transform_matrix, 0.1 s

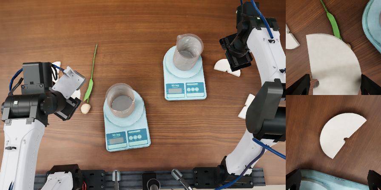R 410 -300 105, 13 -8 -99, -95 -29 -10, 76. L 245 249 173, 36 -8 -93, -56 -81 -15, 55. Camera 29 29 889, 30 -2 -95, -2 -100 1
right matrix: 0.276 -0.952 0.131 0.410 -0.954 -0.288 -0.083 -0.300 0.117 -0.103 -0.988 0.105; gripper: 0.076
left matrix: 0.746 -0.562 0.358 0.245 -0.576 -0.814 -0.078 0.249 0.335 -0.148 -0.931 0.173; gripper: 0.055

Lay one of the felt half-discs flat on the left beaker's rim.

right matrix: -0.135 -0.981 0.140 0.419 -0.980 0.111 -0.168 -0.303 0.149 -0.160 -0.976 0.111; gripper: 0.077
left matrix: 0.759 -0.506 0.410 0.247 -0.485 -0.859 -0.164 0.188 0.436 -0.075 -0.897 0.211; gripper: 0.013
